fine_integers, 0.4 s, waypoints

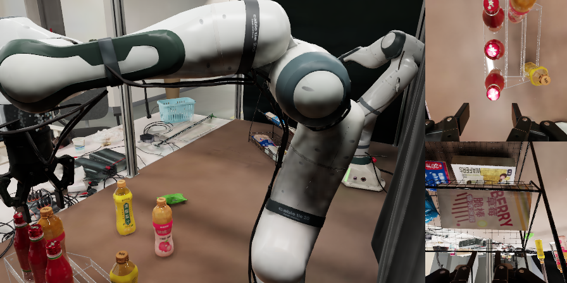R 349 -652 258, 55 64 -54, -76 65 1, 24. L 397 793 413, -2 0 -100, -15 -99 0, 60. Camera -169 1082 762, 49 -80 -35, -85 -53 0
34925,-65206,25754,-9006,19859,5071,2443,39680,79340,41253,-31293,2430,370,6007

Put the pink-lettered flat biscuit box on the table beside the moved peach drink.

36979,-64887,24939,-8773,19715,4961,2395,39680,79336,41239,-31296,2424,366,5967
